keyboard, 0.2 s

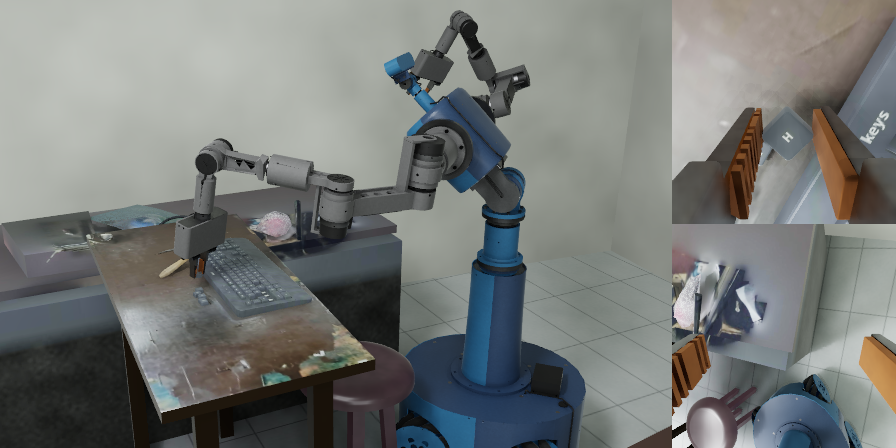R 289 474 2665, -43 89 16, 78 29 55, 68. L -341 739 1693, -17 98 13, 57 -1 82, 22. Base. Camera 784, 0 34 94, 100 0 0

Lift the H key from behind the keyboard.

L> r12 x4
